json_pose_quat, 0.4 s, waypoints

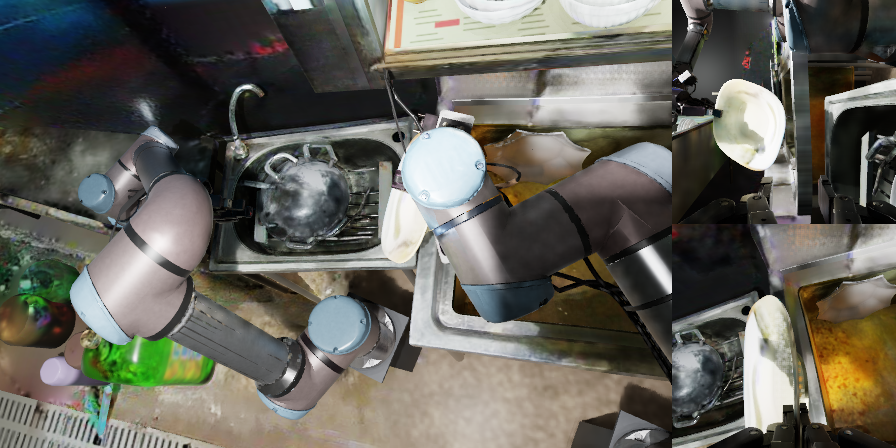R 242 177 435, 23 22 -95, 12 -97 -20, 6. L 138 604 256, 39 -92 -7, 0 8 -100, 40. Camera -1 3 1137, 18 39 -90, 42 -86 -29
{"right": {"position": [0.242, 0.177, 0.435], "rotation": [0.107, -0.985, -0.050, -0.124], "gripper": 0.006}, "left": {"position": [0.138, 0.604, 0.256], "rotation": [0.146, -0.133, 0.721, -0.665], "gripper": 0.040}}

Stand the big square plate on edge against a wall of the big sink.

{"right": {"position": [0.270, 0.094, 0.398], "rotation": [-0.207, -0.950, -0.183, -0.149], "gripper": 0.000}}
